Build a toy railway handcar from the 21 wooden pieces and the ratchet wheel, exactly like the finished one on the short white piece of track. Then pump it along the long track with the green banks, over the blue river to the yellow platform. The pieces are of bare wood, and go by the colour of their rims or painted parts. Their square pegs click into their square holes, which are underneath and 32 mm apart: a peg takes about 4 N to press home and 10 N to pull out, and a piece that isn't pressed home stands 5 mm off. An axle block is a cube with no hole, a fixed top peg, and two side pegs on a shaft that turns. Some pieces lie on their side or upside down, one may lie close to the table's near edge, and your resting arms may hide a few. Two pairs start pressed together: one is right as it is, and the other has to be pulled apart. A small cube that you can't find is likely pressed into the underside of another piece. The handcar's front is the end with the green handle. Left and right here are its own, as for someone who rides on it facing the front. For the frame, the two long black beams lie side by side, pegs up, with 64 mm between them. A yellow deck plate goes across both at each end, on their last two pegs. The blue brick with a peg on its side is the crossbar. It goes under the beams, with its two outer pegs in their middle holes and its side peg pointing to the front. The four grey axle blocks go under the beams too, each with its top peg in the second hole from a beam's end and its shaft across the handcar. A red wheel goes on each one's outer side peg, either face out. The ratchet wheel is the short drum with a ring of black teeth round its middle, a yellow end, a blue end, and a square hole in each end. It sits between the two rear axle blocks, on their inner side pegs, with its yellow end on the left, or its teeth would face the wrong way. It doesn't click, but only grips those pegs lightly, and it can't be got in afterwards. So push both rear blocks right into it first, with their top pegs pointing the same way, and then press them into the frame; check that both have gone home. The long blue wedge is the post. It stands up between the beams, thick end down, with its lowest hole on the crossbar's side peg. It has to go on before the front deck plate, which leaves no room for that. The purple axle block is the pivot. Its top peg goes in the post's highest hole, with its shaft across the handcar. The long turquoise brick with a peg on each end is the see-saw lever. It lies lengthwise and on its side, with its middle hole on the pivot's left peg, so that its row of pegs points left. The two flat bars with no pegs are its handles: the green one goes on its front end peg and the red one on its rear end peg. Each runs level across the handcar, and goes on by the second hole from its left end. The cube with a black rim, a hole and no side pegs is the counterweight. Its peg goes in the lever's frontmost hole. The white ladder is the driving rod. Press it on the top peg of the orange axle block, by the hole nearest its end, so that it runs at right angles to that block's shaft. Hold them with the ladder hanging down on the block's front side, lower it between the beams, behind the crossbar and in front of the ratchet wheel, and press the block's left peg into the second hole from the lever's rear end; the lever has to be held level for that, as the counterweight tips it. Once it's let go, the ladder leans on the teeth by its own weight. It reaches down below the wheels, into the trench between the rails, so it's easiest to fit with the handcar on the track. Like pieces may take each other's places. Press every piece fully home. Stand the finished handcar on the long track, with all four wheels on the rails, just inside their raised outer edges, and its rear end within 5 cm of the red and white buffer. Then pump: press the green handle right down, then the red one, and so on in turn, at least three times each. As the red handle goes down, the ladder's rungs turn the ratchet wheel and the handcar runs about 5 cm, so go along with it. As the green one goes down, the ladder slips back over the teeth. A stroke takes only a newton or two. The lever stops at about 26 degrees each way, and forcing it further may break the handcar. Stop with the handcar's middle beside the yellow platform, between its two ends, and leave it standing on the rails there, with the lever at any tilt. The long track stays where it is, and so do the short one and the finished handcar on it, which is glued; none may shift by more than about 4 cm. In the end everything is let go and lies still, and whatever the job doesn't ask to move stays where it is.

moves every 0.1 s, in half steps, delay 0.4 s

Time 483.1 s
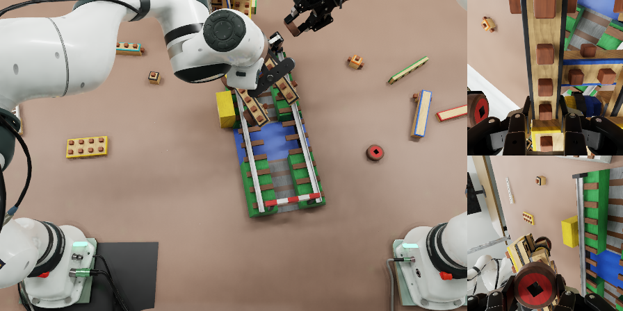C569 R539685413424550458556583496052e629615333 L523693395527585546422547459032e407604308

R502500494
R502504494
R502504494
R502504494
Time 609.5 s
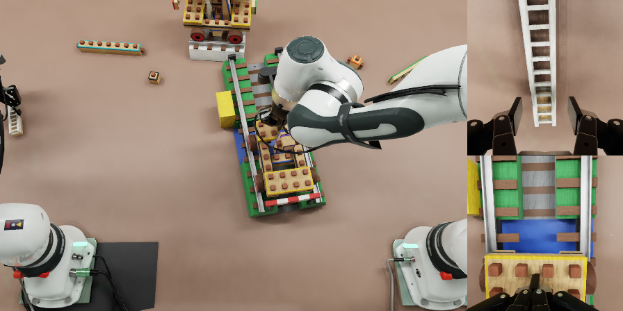C569 R534726360497600501599503517000e618597299 L319751382509596472596499528055e364608325

R556512500494498492500
R556512500494498492500
R556512500494498492500
R556512500494498492500
R556512500494498492500
R556512500494498492500
R556512500494498492500
R556512500494498492500
R556512500494498492500
R556512500494498492500
R556512500494498492500
R556512500494498492500
R556512500494498492500
R556512500494498492500
R500500500500500500500
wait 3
R500496500 L500514496498498500500
R500492500 L500530492496498498500
R500482500 L502538490
R500472500 L502542490
R500456500 L502534496
R500442500 L502526500
R500440500 L502516504
R502430500 L502508506504496498500
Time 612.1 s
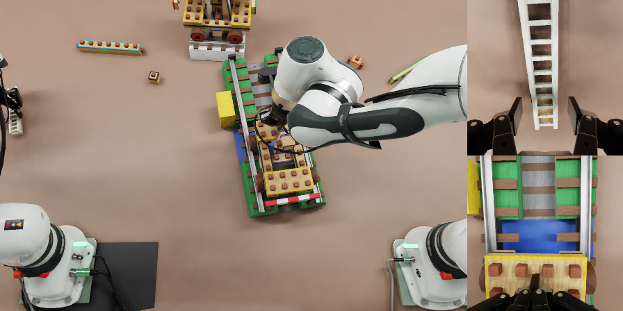C569 R534726360497600501599503517000e618597299 L320754380509595469596500528055e363609327

R502428498 L502504508504496498500
R502430496 L502502508506496498500
R500434494 L502502506506496498500
R498446492 L502502506504496498500
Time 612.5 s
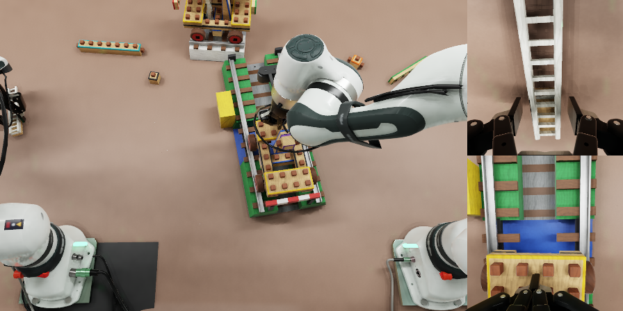C569 R534724360498600502599502517000e618597299 L320758379508594468596501528055e363611329

R498448490 L504504504
R498450490 L504504502
R498448490 L502504502
R498444490 L502504498
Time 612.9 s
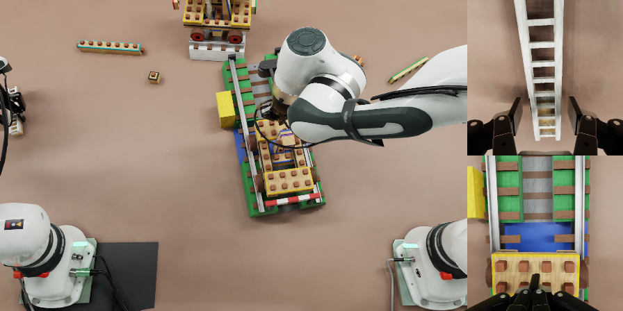C569 R534719361498600503599501517000e620596296 L319758379508595469596501528055e363611329

R498448490 L502504498
R498454490 L502504498
R498460488496498504500 L502502498
R498464488496498504500 L500502496
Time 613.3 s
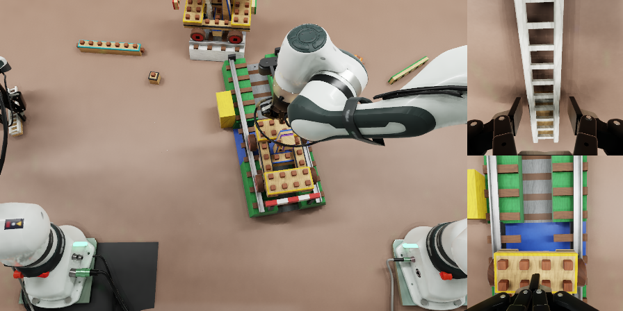C569 R534717361499600503599501516000e620595295 L320758380510595470596500530055e363611329

R498468492
R500476494
R500488498
hold
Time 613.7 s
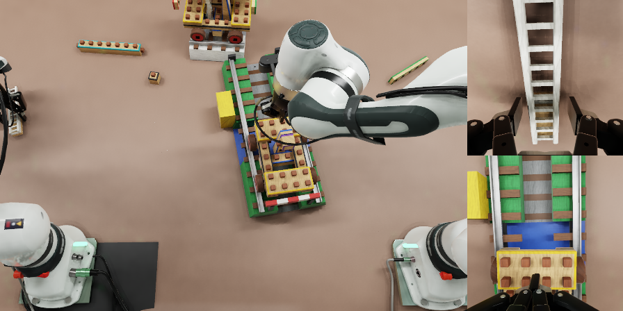C569 R534714361498600503599501516000e621595294 L320758380510595470595500530055e363611329

R502506502
R502508504
R502508502
R500508500
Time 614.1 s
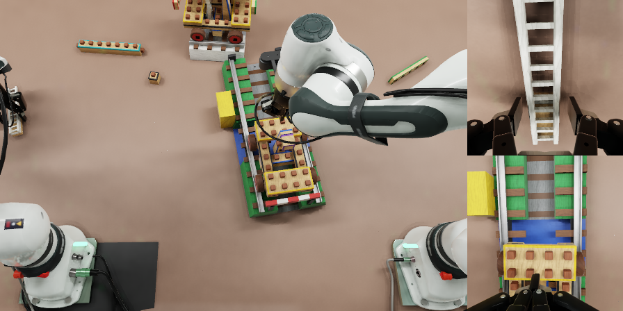C569 R533710360497600502599503517000e622594291 L320759380510595470596500529055e363611329

R498508500
R498508498
R498508500
R496506500
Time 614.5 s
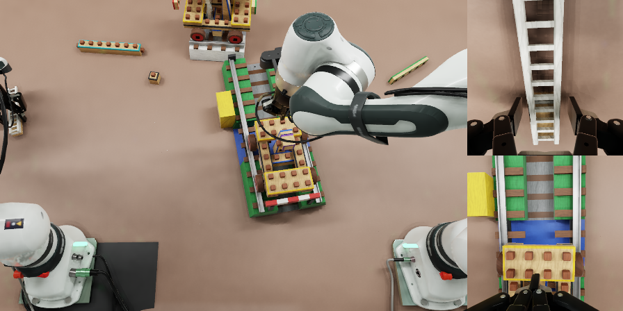C569 R534710360497600502599503517000e622594291 L320759379510595470596500529055e363611329

R496506502
R496504502
R496502502
R494500504
R494500504
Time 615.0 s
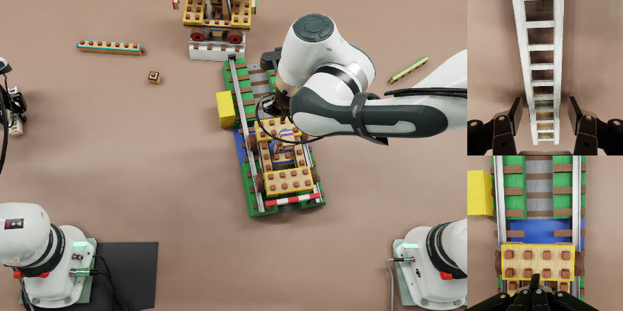C569 R534710360497600502599502517000e622594291 L320759379510595470596500529055e363611329

R496498504
R496500502
hold
L500498500500500500460
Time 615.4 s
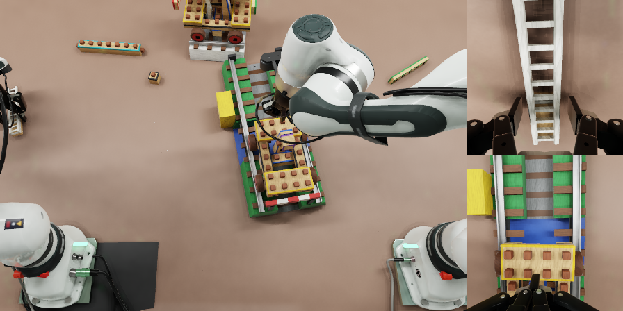C569 R534711360497600501599502517000e622594291 L320759379510595470596500529055e363611329

L502498500500500500460
L502498500500500500460
L502498500500500500463
L502498500500500500468
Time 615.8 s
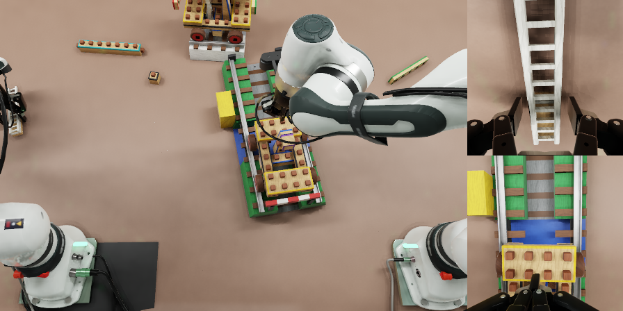C569 R534711360497600502599503517000e622594292 L320759379510595470596500529054e363611329

L502498500500500500468
L502498500500500500468
hold
hold
